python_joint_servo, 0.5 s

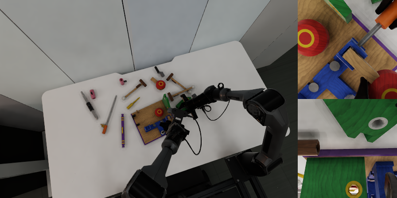R joints 5 132 -62 70 47 36, 328 -104 56, -8 70 -71, -99 -11 0, 14. L joints -61 125 -76 7 34 -24, 268 -45 69, 20 -17 -97, -60 -80 2, 41. Camera 197 119 916, 29 -10 -95, -33 -94 0
right.servo_j([0.083, 2.304, -1.079, 1.226, 0.812, 0.621])
right.gripper.move(0.014)
left.servo_j([-1.072, 2.182, -1.327, 0.118, 0.595, -0.426])
left.gripper.move(0.041)

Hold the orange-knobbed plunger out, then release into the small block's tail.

right.gripper.move(0.000)
left.servo_j([-1.074, 2.213, -1.325, 0.133, 0.570, -0.441])
left.gripper.move(0.000)
